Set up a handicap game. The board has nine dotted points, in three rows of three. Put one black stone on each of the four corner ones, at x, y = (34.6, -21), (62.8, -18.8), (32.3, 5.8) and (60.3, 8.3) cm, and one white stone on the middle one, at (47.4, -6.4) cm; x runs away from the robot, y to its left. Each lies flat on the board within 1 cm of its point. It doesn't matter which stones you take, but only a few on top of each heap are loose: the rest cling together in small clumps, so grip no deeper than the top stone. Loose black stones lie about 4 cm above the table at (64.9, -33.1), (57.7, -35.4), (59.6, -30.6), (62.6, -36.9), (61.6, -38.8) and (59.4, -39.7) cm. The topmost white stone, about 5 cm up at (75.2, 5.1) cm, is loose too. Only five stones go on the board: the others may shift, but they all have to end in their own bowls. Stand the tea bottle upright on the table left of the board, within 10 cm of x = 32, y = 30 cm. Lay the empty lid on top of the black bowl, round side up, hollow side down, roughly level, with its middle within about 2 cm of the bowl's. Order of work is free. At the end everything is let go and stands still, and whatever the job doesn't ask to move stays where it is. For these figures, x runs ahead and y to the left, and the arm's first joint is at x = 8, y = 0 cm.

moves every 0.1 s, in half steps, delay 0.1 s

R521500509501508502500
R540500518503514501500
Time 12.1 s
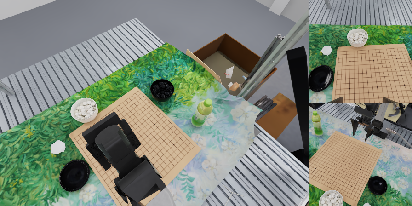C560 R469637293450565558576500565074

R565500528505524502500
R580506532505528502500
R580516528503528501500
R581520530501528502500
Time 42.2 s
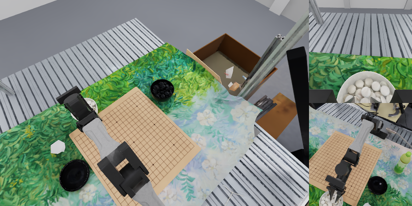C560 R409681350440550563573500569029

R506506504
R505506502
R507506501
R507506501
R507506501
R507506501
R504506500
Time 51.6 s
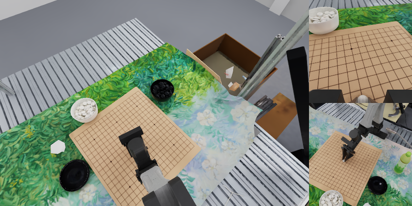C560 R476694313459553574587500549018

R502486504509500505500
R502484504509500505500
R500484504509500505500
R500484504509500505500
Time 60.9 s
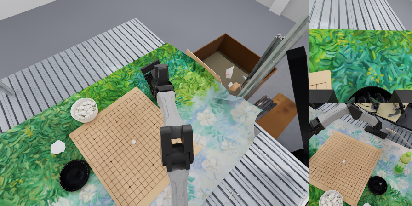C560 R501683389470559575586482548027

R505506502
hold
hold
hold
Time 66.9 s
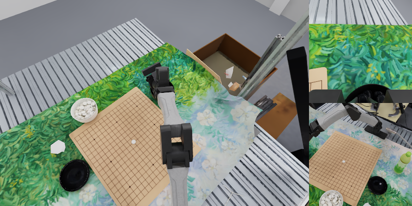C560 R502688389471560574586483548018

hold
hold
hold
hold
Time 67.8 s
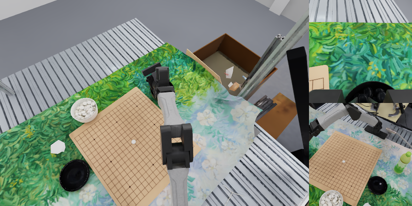C560 R503688388471562573586484548017

R494358522530498505500
R458340519535496507500
R457362522533494508500
R430376509530492510500
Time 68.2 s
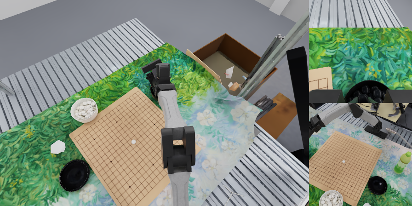C560 R503678386472560575586482547018

R415416491520494511500
R406444476512498514500
R404452470509502518500
R423462469510510520500
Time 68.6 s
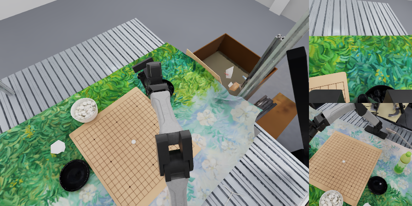C560 R491673380469560573585484549018

R443468471511516521500
R459468478512520523500
R465476488513522523500
R463484493518522523500
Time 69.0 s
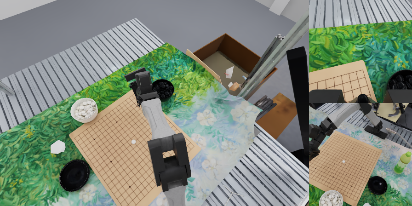C560 R484680368471566569589492545018

R461486499520520522500
R459490506521514520500
R461482522525512520500
R467464535529508518500
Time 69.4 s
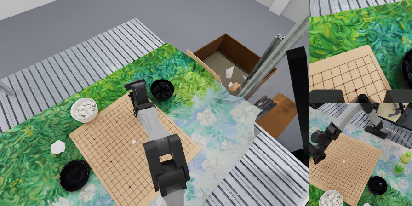C560 R482690360475570567593497537018

R470462542528506517500
R470462542528504517500
R470462542528502515500
R469472536525500514500
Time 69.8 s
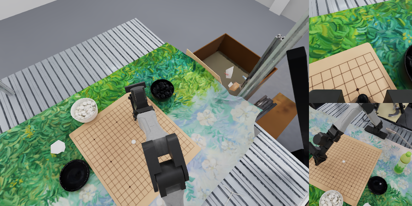C560 R481692359476568570594499533018

R469474536522498513500
R470472538522498513500
R471478535522498511500
R472484533520498511500
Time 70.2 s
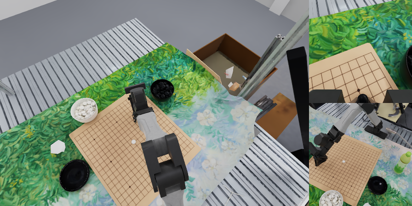C560 R480693359476566571594499533018

R473488530519498510500
R473490530517498510500
R474488532517498510500
R474490532517498510500
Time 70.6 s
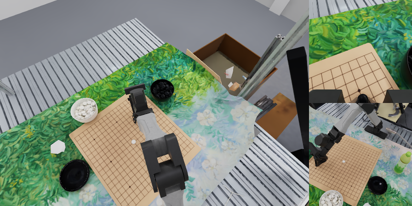C560 R480693359476565572594499533018

R473492530516498508500
R475494529516498508500
R475494529516498508500
R475492529515498509500
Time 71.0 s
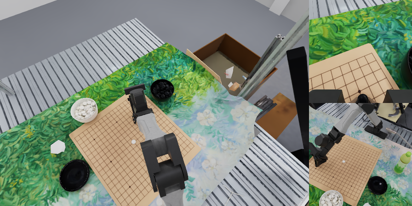C560 R480694359476565572594499533018

R475490529515498509500
R475488529516498508500
R475486529516498508500
R477486529515498509500
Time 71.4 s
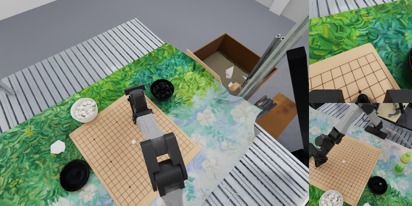C560 R479695360475564573594499533018

R482484525514498507500
R489480522511498506500
R492480516509498505500
R494484511506500504500
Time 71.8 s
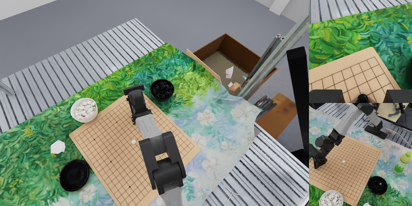C560 R478695362474561575594499533018

R497488508
R498492505
R499494503
R499496503
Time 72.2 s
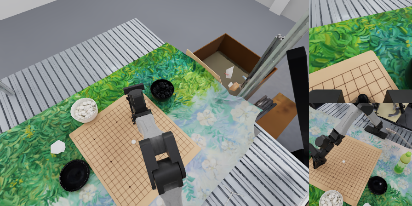C560 R477693363474559577594500533018

R500498500
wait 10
R503508497
R503514497497500499500
R502518495497500497500
R502522495
R502524495495500498500
R504526494495500498500
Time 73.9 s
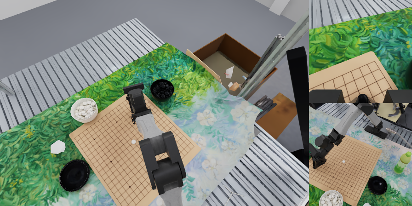C560 R477693363473559576594500533018

R502522495495500498514
R502518495497500497510
R501514497
R501514497
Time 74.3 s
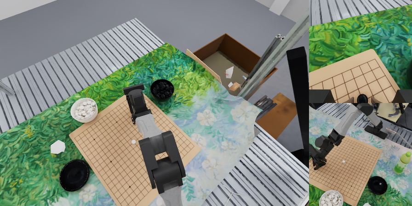C560 R477695363473560576594500533028

R501514497
R501514497
R501512497
R502508499
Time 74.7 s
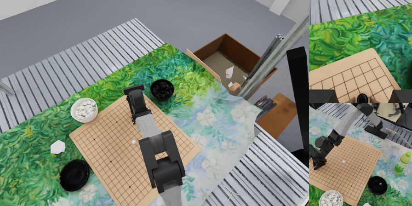C560 R477696363474560575594500533026

R500482500
R500460500503500501500
R503426501505502502500
R505392502510504503500
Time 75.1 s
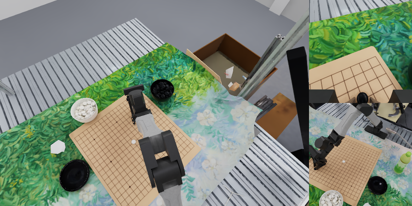C560 R477697362474562574594500533026

R522368506511518506500
R536354515516532507500
R554376517511546506500
R565410511506554504500
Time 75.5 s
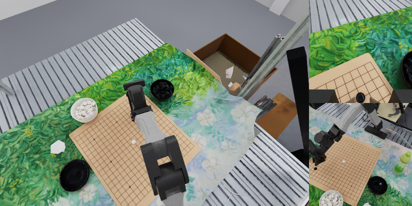C560 R479684362478560577596501527026

R572444503500558504500
R581462497495560504500
R585460498497560503500
R585452502500562504500
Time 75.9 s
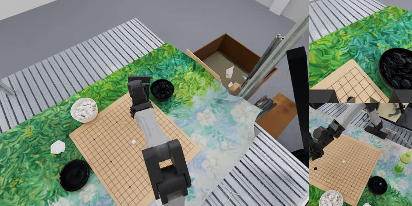C560 R487678363497561579600502503026

R584452505502562504500
R584458505502562506500
R584474505500560504500
R587494506497558503500
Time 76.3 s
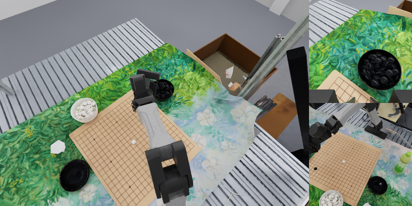C560 R497671365517560578597505475026

R581514508494552502500
R576530506494546500500
R566534508494538500500
R556532510496530500500
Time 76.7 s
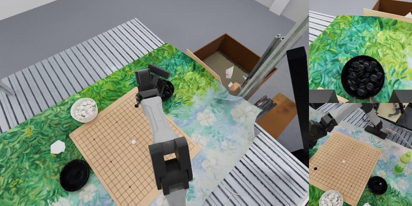C560 R507672368533561572588506454026

R541518509498522501500
R534512510500516500500
R531510511502512499500
R526506511502510499500
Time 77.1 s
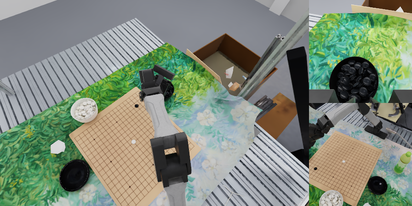C560 R511676370539563567584505446026

R525508509502510499500
R524508512502508499500
R521504509502508499500
R521504509502508499500
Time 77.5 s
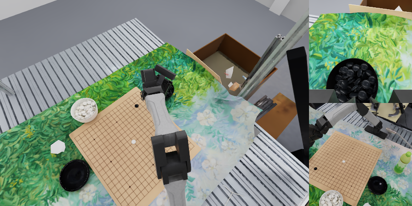C560 R513678372540563566583505444026

R521504509502508499500
R520504507502506499500
R520504507501506497500
R519504505501506497500
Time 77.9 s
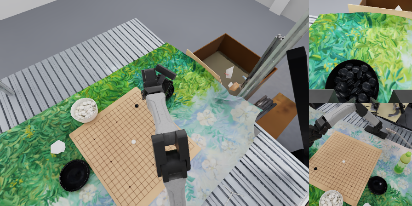C560 R513679373541563566582505444026

R519502505502506499500
R519502505502506499500
R519500505504506498500
R517500506504506498500
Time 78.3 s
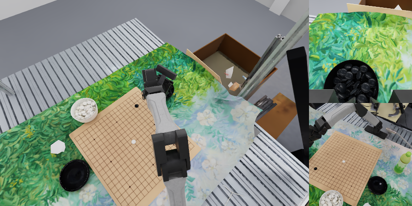C560 R514680373541563565582505443026

R516500507504506498500
R515500505504506498500
R515498505504506498500
R515496505504504498500
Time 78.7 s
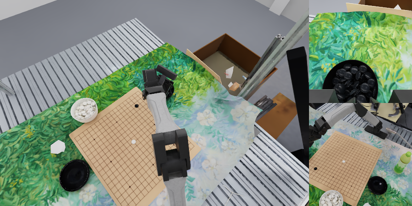C560 R514680373542563565582505443026

R513496506
R510498504
R506498504
hold
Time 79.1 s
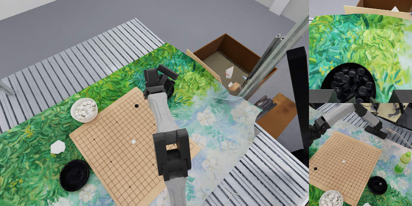C560 R516680374543562565581505441026

hold
hold
R497502499
R497504497
R497504497
R497502499
R497504497
R497502497
R499504498
hold
hold
R499502498
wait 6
R501506502
R504510505498502501500
R506514510
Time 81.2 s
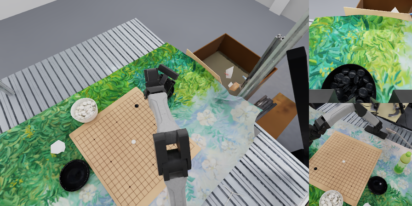C560 R516680374543562566581506441026

R509514516
R509502516
R510490520504504500500
R511484521507504501500
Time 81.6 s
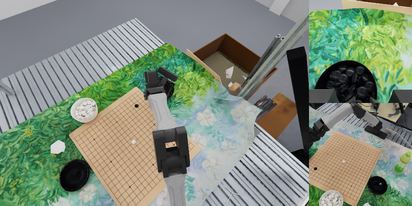C560 R517685374544564563581503441026

R511484521507504501500
R513490516
R513490516
R511488517504504500500
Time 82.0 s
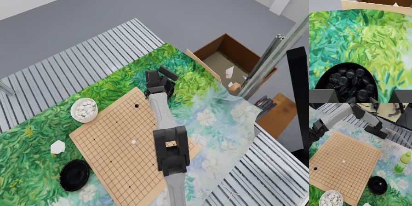C560 R518686375544563563580504440026

R508482519507502501500
R507480517507502501500
R507480512
R507480512
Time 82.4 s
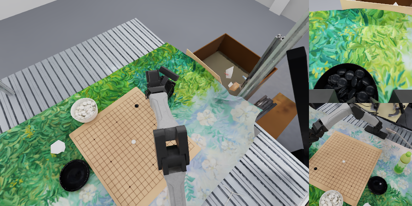C560 R518687376545563563580504440026

R507480512
R505480513
R505480513
R502484510
R500492504
hold
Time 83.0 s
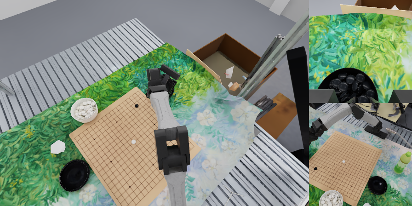C560 R519684378545562564579505440026

hold
R498502501
R500504500498500501500
R499508498
R499512498
R498518496
R498520496496500500500
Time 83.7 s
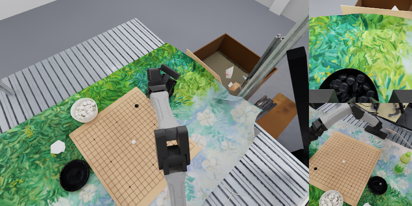C560 R519684378545562565579506440026

R498522496
R500524496
R498520496
R498516496
R498516496
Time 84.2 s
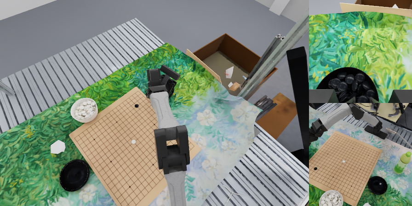C560 R519686378545562564579505440026

R498516496496500500500
R500518496
R500518496
R500512496
R498506496
hold
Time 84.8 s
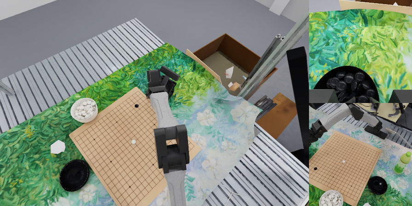C560 R519688378545563563579504439026

hold
R499500498498500501490
R499500498498500501490
R499500498500500500495
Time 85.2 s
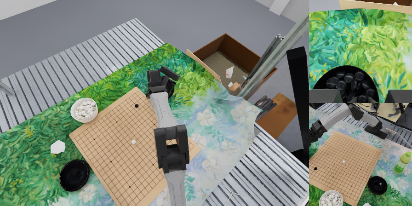C560 R519687377545563563579504439018

R499504498
R498506496
R498506496
R498504496
R500506496
R501506497
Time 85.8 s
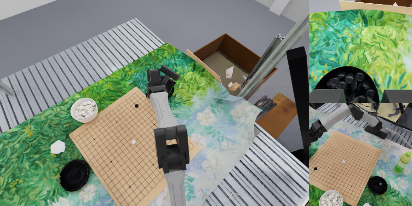C560 R519687378545563563579504439016

R501504497
hold
hold
hold
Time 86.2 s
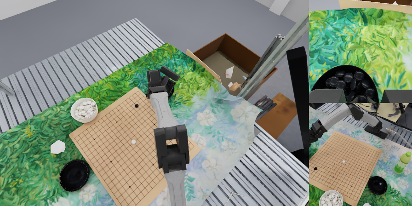C560 R519688377545563563579504439016

hold
hold
hold
R498496501
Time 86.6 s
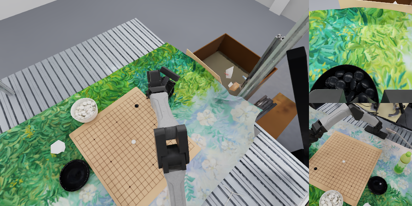C560 R519688377545563563579504439016

R499494503
R501494502
R501488502
R499482503
R500468504506500500500
R500452506509500501500
R499430507513500501495
R499408509518500501495
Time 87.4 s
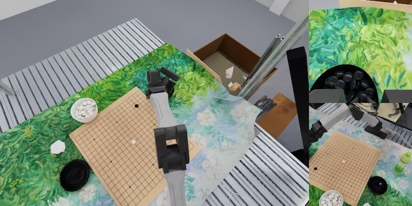C560 R519688377545564563579504439014

R498394512520500503495
R501388513521500504495
R500412511516500502495
R499436507512500502500
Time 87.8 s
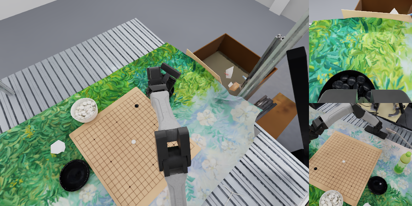C560 R519680378545560566579508440000

R498454505509500501500
R500456504509500501500
R500456506509500501500
R500456506509500501500
R500458504507500501500
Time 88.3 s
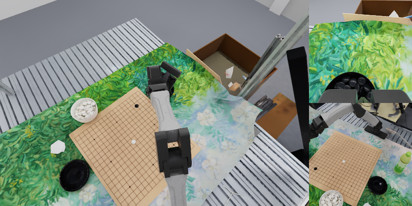C560 R519678378544560567579509440000

R500464504507500501500
R500474504
R499488503
hold
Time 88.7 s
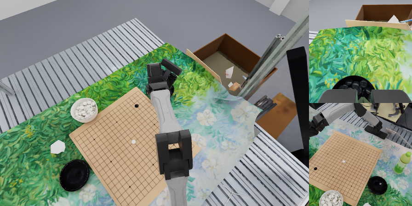C560 R519673379544557569579511440000

R500508500
R500508500
R499508498
R499508498
R499508498
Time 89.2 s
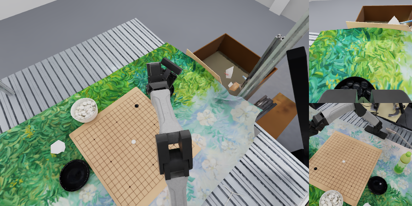C560 R519672379544557569579512440000

R502508499
R502508499
R500508500
R500508500
R500508500
R500508500
R500508500
R500506500
R500508500
R491504499498494496528
R481502497499490492528
R471498497501482487517
R462496498501476482500
R457496500503472481500
